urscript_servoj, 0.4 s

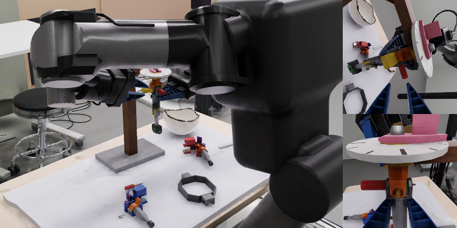R joints -42 -60 59 -93 10 -35 -27, 389 -7 264, 20 97 -14, 98 -20 0, 22. L joints -73 74 -89 -94 1 -48 -43, 366 65 310, 2 -94 -34, -37 -33 87, 22. Camera -554 884 768, 65 -65 -40, -71 -70 0
servoj([-0.7266, -1.0532, 1.0377, -1.6302, 0.1754, -0.6162, -0.4795]) # right
rq_move(200) # right
servoj([-1.2750, 1.2997, -1.5484, -1.6396, 0.0185, -0.8456, -0.7475]) # left
rq_move(199) # left

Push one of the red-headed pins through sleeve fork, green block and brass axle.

servoj([-0.9336, -0.9230, 1.1268, -1.2578, 0.2490, -1.0183, -0.4159]) # right
rq_move(255) # right
